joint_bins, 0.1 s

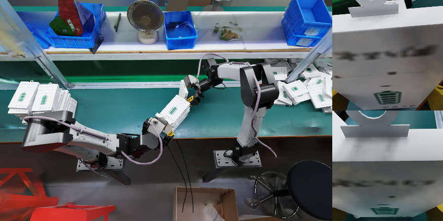R joints 14 114 69 -41 -60 -84, 307 -80 72, -18 85 -49, 98 20 -2, 77. L joints -87 72 15 24 -42 -23, 129 30 85, 71 -58 -41, -64 -77 -2, 79. Camera -194 40 843, 47 -3 -88, -3 -100 2

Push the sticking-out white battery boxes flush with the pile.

128 129 125 131 128 129 163 128 130 128 128 129 127 163
